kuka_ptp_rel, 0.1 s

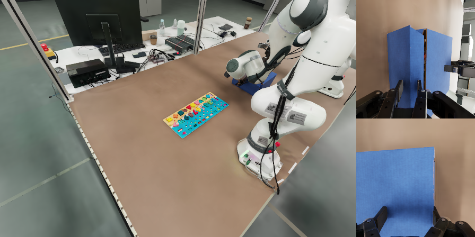R joints 43 11 5 -132 17 152 31, 367 -86 117, -1 23 -97, 4 -97 -23, 80. L joints -65 10 29 -145 -108 135 57, 356 123 115, 4 -82 -57, 3 -57 82, 30. Camera -58 1153 752, 48 -46 -75, -63 -77 8

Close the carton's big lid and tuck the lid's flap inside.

R: GRIP(80.0)
L: PTP_REL {A1 0.06, A2 0.19, A3 0.03, A4 0.03, A5 -0.08, A6 -0.18, A7 0.14}
L: GRIP(28.7)
